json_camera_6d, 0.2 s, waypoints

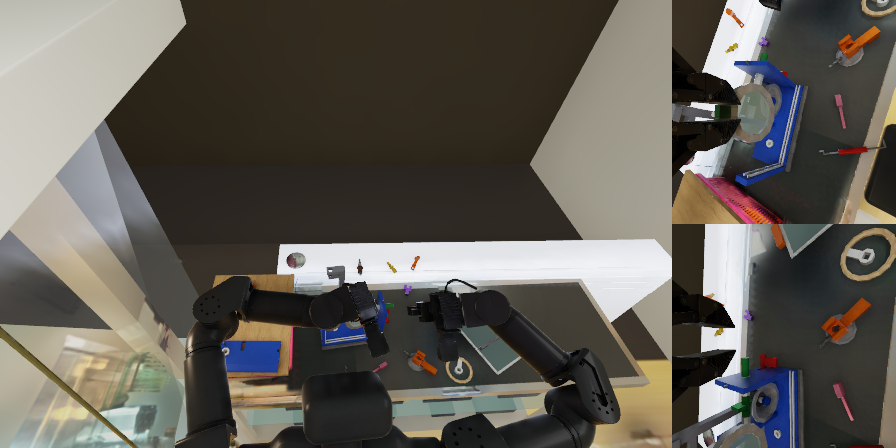R 260 274 1074, -11 21 97, -99 9 -13, 28. L 71 272 1034, 1 33 94, -94 32 -10, 18. Camera 1179, 2 -68 -73
{"right": {"position": [0.260, 0.274, 1.074], "rotation": [0.119, 0.973, -0.196, -0.986, 0.093, -0.135], "gripper": 0.028}, "left": {"position": [0.071, 0.272, 1.034], "rotation": [0.339, 0.886, -0.317, -0.941, 0.324, -0.101], "gripper": 0.018}}

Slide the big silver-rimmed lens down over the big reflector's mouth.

{"right": {"position": [0.260, 0.274, 1.074], "rotation": [0.118, 0.974, -0.195, -0.987, 0.093, -0.133], "gripper": 0.028}, "left": {"position": [0.106, 0.288, 1.062], "rotation": [0.180, 0.955, -0.237, -0.982, 0.161, -0.098], "gripper": 0.000}}
